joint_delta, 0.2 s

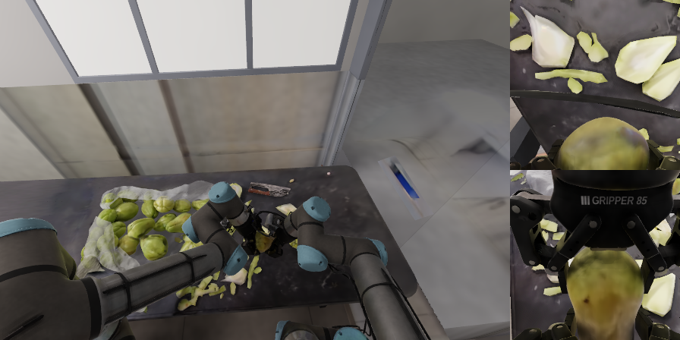R joints 78 -112 138 -118 -65 95, 349 -128 162, 13 41 -91, 96 -29 0, 65. L joints 38 -83 118 -139 -110 52, 359 -92 158, -12 -40 -91, 96 -29 0, 83. Camera -44 -50 974, 70 -5 -71, -8 -100 -1

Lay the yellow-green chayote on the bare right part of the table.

R500500501499500500460 L500500500500500500504
